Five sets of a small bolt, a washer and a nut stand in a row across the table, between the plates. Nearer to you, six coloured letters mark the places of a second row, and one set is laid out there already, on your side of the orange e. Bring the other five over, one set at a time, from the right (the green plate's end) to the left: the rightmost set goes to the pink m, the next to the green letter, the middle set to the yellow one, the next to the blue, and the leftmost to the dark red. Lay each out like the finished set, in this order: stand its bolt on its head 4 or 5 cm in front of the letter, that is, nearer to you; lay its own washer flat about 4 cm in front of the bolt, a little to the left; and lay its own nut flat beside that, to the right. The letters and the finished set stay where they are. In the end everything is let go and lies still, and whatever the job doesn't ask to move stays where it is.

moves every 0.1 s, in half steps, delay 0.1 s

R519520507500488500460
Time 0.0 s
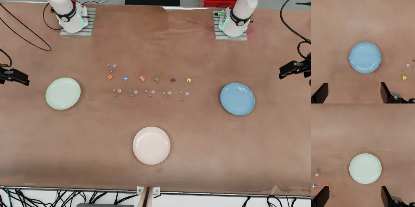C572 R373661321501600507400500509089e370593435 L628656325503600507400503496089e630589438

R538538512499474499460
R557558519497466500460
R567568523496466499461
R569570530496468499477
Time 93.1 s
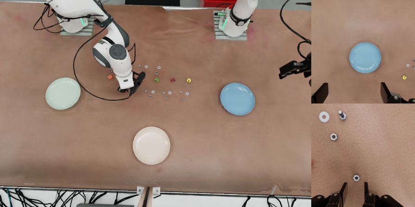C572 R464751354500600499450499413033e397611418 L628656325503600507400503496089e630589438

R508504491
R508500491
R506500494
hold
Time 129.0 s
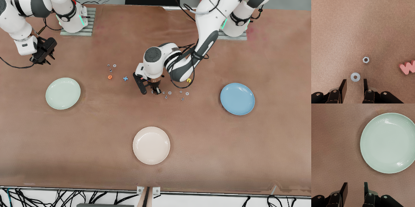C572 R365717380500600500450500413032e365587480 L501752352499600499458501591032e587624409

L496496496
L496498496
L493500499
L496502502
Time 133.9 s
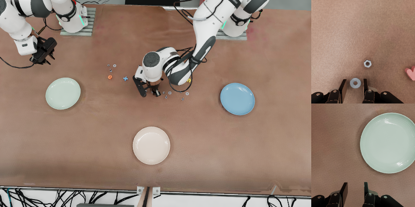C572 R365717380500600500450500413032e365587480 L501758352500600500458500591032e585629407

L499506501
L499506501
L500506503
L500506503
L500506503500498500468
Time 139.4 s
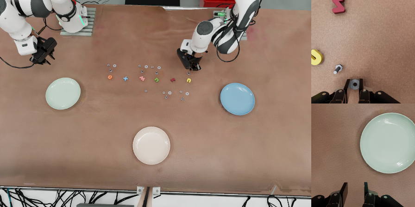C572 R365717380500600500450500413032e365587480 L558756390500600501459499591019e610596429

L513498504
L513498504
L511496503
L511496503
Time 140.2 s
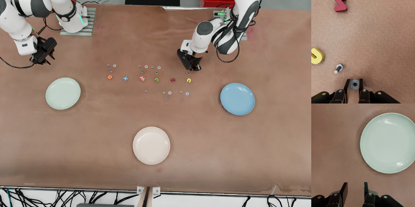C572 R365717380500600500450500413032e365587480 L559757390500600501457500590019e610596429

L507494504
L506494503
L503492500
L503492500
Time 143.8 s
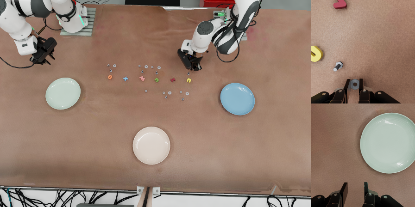C572 R365717380500600500450500413032e365587480 L560757391500600500457500590019e610596429

L500496500500500500514
L501494501500500500514
L501492501500500500506
L501476501
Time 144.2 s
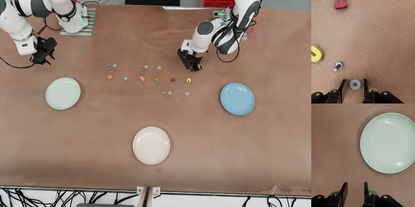C572 R365717380500600500450500413032e365587480 L560757391500600500457500590033e610596429

L501458501
L494436497
L490416493
L473422479
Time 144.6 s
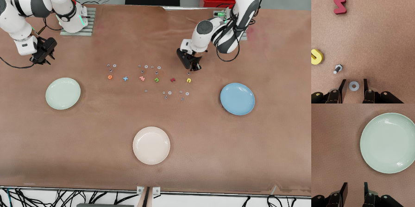C572 R365717380500600500450500413032e365587480 L557754390499600501456499590033e610595431

L454434470
L447454469
L434474467
L426488468
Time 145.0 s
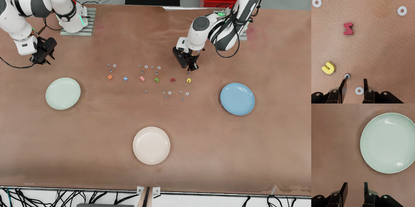C572 R365717380500600500450500413032e365587480 L551746385500600498458502591033e611593434

L414500468506498500500
L430506477507500498500
L429510473506500497500
L426508468
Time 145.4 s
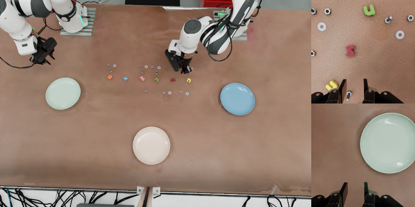C572 R365717380500600500450500413032e365587480 L539745379499600499457501590033e607597429

L419506461
L433504469
L430504466
L427502466
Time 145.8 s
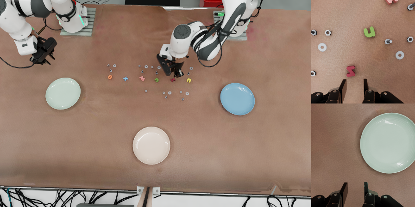C572 R365717380500600500450500413032e365587480 L528745373499600499457500590033e603602423

L419500461
L433500469
L429502468
L426502465
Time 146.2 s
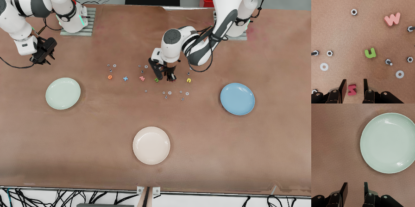C572 R365717380500600500450500413032e365587480 L518745368499600499457500590033e598607418

L416502458
L429500468
L424502466
L421502466
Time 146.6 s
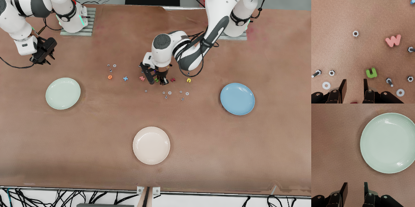C572 R365717380500600500450500413032e365587480 L509745363500600499457501590033e593613415

L419500464
L429500468
L439510474
L450518480
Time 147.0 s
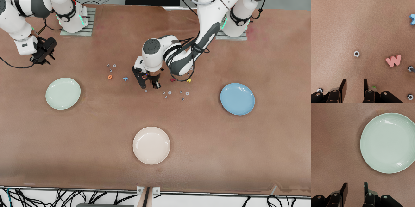C572 R365717380500600500450500413032e365587480 L498746357500600499457501590033e588621411

L459520485
L464518491
L469514492
L473508496
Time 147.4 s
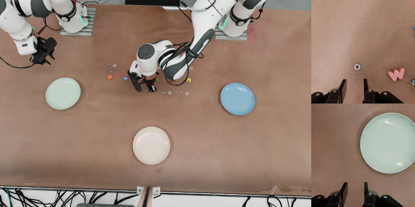C572 R365717380500600500450500413032e365587480 L494750354500600499457501590033e584627409

L476504496
L477502498
L477502498
L479502499
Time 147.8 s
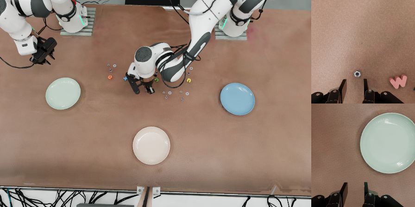C572 R365717380500600500450500413032e365587480 L492752353500600499456501590033e582630408

L484498502
L487496505
L492494506
L492492506
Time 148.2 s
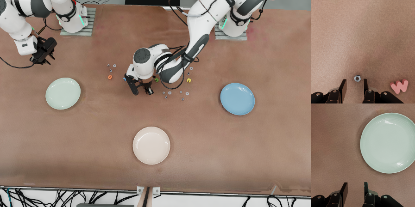C572 R365717380500600500450500413032e365587480 L491753352500600499456501590033e581632408

L493490507
L492492506
L494494506
L496498504
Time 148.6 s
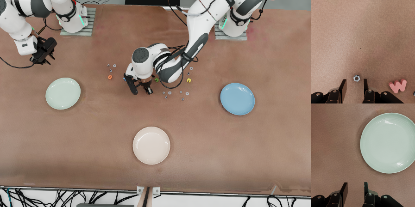C572 R365717380500600500450500413032e365587480 L490752352501600499457501590033e581632408

hold
hold
hold
hold
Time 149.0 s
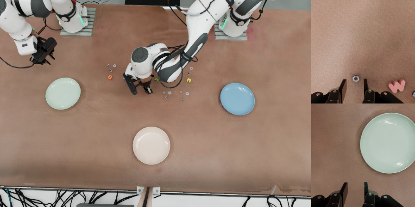C572 R365717380500600500450500413032e365587480 L490752353501600500457501590033e581632408

hold
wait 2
L499504501
L499508501
L499514501
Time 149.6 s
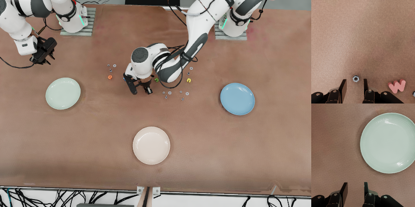C572 R365717380500600500450500413032e365587480 L490752353501600500457501590033e580633408

L499518501
L497520500
L496520499
L494518497
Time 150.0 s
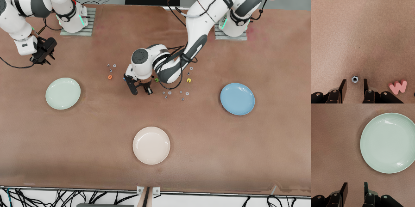C572 R365717380500600500450500413032e365587480 L490754353502600501457500590033e580634408

L494516497
L493512496
L493510496
L493508496
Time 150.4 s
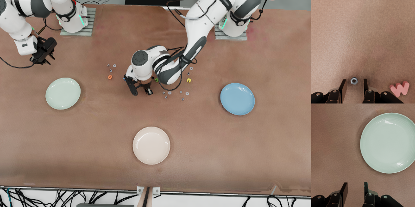C572 R365717380500600500450500413032e365587480 L490757353502600501457500590033e580635407

L493508496
L493506496
L491506495
L491504495
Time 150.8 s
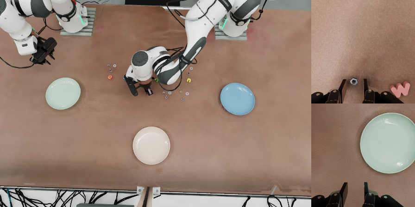C572 R365717380500600500450500413032e365587480 L491757354502600502457500590033e580635407

L491504495
L494504494
L498504496
hold
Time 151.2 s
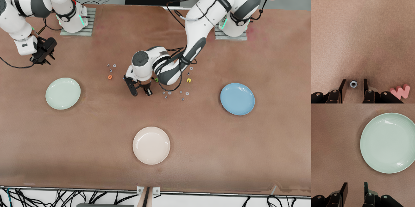C572 R365717380500600500450500413032e365587480 L489758353501600501457499590033e580636407

hold
hold
hold
hold
L501500501500500500467
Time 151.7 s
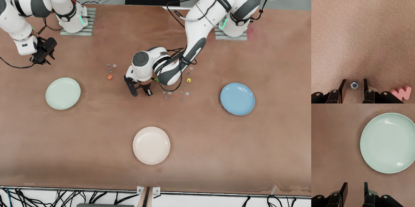C572 R365717380500600500450500413032e365587480 L489758353500600501457500590033e580636407

L501500501500500500467
L501500501500500500469
L503500503500500500485
L503500503500500500489
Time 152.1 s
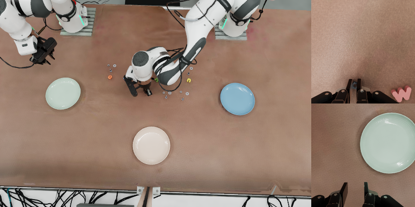C572 R365717380500600500450500413032e365587480 L489758352500600500457500590012e580636407

L503500503500500500488
L503500503500500500489
L503500503
L503500503
L503500503
L503500503
L503500503
L503500503
L503500503
L503500503
L503500503
L503500503
L503500503
L503500503
L503500503
L503500503
L503486503
L503472503
L504448504
L506422506
L532418522
L559424540
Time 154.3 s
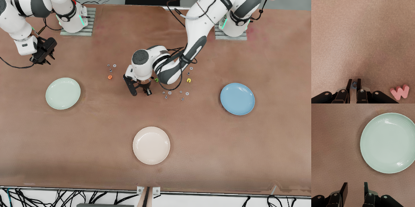C572 R365717380500600500450500413032e365587480 L489754352499600499457501590012e580633408

L573440551
L588456559506498500490
L592468563506496500490
L595476566504496501490
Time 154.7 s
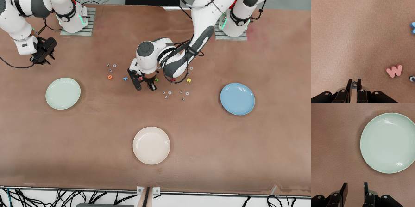C572 R365717380500600500450500413032e365587480 L497748357501600498459502591012e585623411

L593478567
L592476569
L591474567503496503490
L591472567
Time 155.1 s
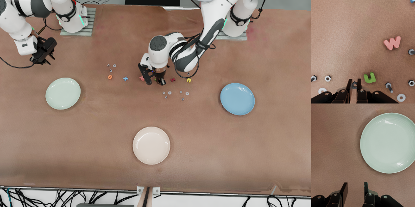C572 R365717380500600500450500413032e365587480 L511748366501600499459501591012e593612416

L591470565
L589470563
L589470563
L588472562
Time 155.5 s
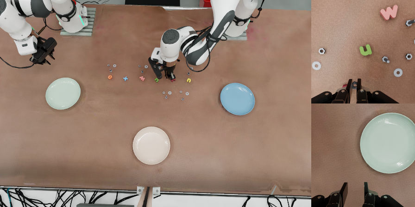C572 R365717380500600500450500413032e365587480 L523748373501600500458501591012e598606420

L586472560
L586472558
L588472556
L586474555
